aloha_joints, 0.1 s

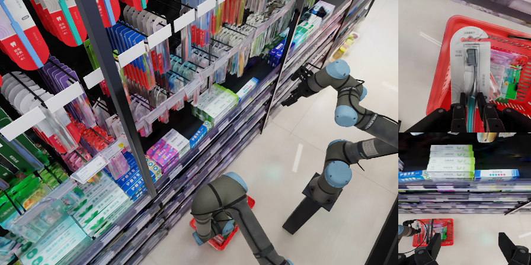R joints -72 -54 -111 -77 83 15, 379 -405 1079, 49 1 -87, 1 -100 -1, 88. L joints -108 -164 -111 3 89 -37, 403 76 282, 0 0 -100, 32 -95 0, 21. Camera 112 540 2054, 38 -43 -82, -75 -66 0
[-1.888, -2.855, -1.944, 0.057, 1.561, -0.643, 0.24, -1.263, -0.951, -1.936, -1.347, 1.455, 0.258, 1.00]

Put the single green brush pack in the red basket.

[-1.907, -3.010, -1.804, 0.073, 1.554, -0.798, 0.00, -1.263, -0.951, -1.936, -1.347, 1.455, 0.258, 1.00]
